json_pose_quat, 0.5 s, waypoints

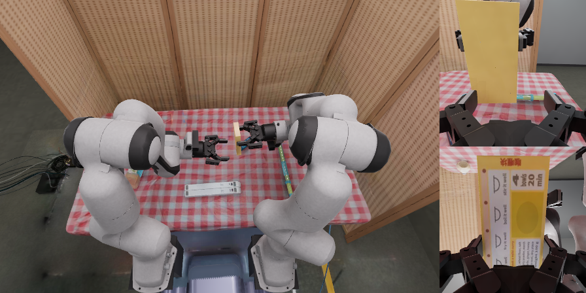R 419 -108 271, -8 99 -9, -100 -8 3, 69. L 388 -60 210, 6 -99 -12, -100 -6 2, 85. Camera -191 -29 1116, 55 0 -84, 0 -100 0
{"right": {"position": [0.419, -0.108, 0.271], "rotation": [0.451, -0.535, 0.506, 0.504], "gripper": 0.069}, "left": {"position": [0.388, -0.060, 0.210], "rotation": [0.459, 0.551, -0.508, 0.477], "gripper": 0.085}}

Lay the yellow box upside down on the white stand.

{"right": {"position": [0.401, -0.108, 0.277], "rotation": [0.481, -0.518, 0.487, 0.514], "gripper": 0.030}, "left": {"position": [0.395, -0.071, 0.225], "rotation": [0.482, 0.519, -0.484, 0.514]}}
